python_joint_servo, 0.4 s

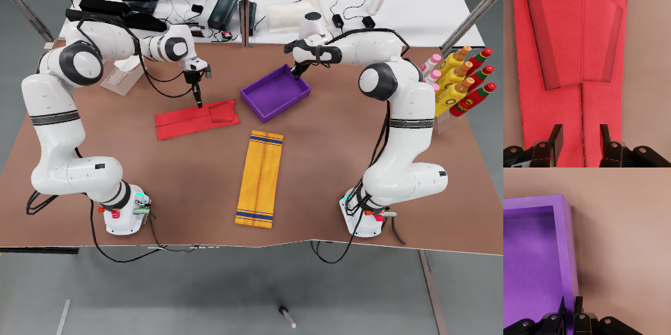R joints 3 54 22 -74 -21 123 -3, 694 -279 47, 0 0 -100, 55 -84 0, 9. L joints 7 47 -37 -93 7 107 47, 491 238 72, -51 -14 -85, -83 -20 53, 36. Camera -245 -20 1088, 36 -1 -93, 1 -100 1
right.servo_j([0.050, 0.943, 0.391, -1.298, -0.373, 2.151, -0.046])
right.gripper.move(0.009)
left.servo_j([0.116, 0.822, -0.650, -1.632, 0.128, 1.876, 0.819])
left.gripper.move(0.036)

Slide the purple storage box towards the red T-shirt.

right.servo_j([0.050, 0.942, 0.389, -1.306, -0.377, 2.153, -0.042])
right.gripper.move(0.000)
left.servo_j([0.133, 0.732, -0.694, -1.808, 0.130, 1.992, 0.788])
